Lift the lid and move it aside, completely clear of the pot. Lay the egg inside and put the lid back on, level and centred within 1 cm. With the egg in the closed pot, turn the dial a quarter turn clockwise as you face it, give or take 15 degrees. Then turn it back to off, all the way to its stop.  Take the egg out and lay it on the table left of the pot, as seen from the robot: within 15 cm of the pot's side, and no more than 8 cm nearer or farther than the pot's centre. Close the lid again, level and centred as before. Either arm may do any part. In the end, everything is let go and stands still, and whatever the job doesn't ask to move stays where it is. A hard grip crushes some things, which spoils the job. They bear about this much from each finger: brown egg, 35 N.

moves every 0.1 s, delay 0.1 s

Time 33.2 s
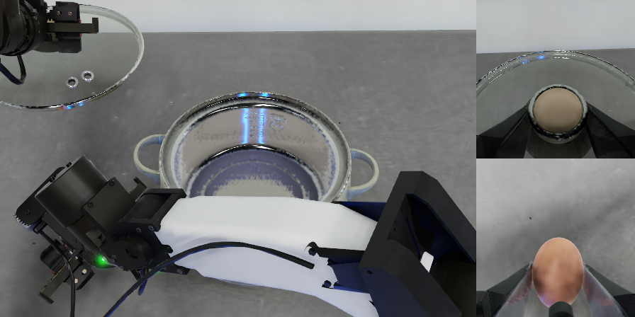C547 R449647352456573552558480579042 L438605410506554584600497495046

R495512508
R499504503
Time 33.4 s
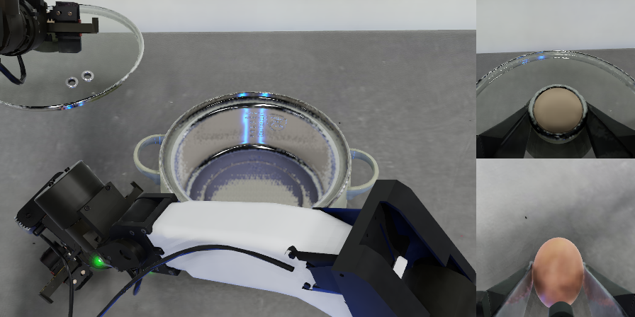C547 R448650354456573552558479579042 L438605410506554584600497495046

R501502501499500499517
R501503501499500499517
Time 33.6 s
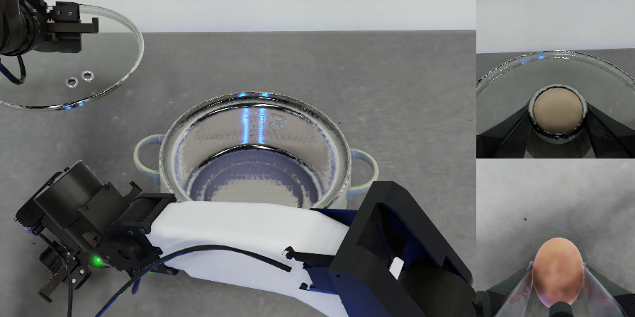C547 R447649354455573552558480579046 L438604410506554584600497495046

R502504500499501499511
R503507500
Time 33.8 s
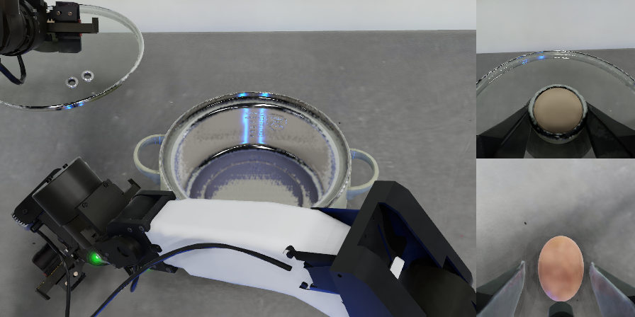C547 R447648354455573552558480579057 L438604410506554584600497495046

R509496492
R515484485
